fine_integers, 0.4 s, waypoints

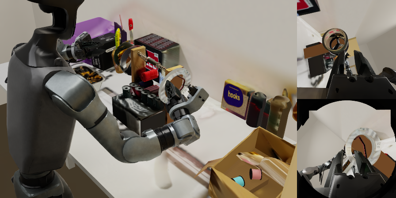R 336 -70 196, 36 89 29, 64 0 -77, 28. L 290 276 206, 67 -71 22, -33 -1 94, 21. Camera -225 -757 708, 48 69 -53, 82 -57 0
33582,-6974,19585,-13120,-1687,-8762,2773,29037,27603,20643,13507,3467,8407,2118

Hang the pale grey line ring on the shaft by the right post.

31815,-8594,19826,-13062,-1761,-8807,2724,28975,27614,20575,13485,3454,8422,2214
